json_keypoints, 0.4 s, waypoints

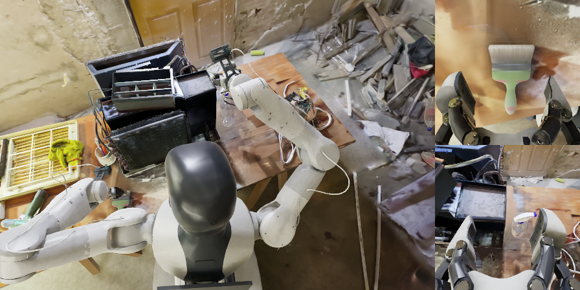R 542 -83 496, 84 35 -43, 40 -91 5, 79. L 221 417 76, 29 0 -96, 9 -100 2, 102. Camera -185 -46 1226, 49 -2 -87, -4 -100 -1
{"right": {"points": [441.8, -124.7, 547.0, 522.3, -38.2, 493.4, 562.0, -128.4, 498.1]}, "left": {"points": [185.9, 416.5, 190.9, 226.7, 356.4, 77.6, 215.8, 477.7, 74.8]}}

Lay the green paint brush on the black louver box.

{"right": {"points": [441.5, -124.8, 547.3, 521.5, -37.1, 494.2, 562.1, -128.8, 498.8]}, "left": {"points": [185.0, 411.9, 178.8, 223.8, 351.2, 64.7, 214.1, 474.1, 62.7]}}
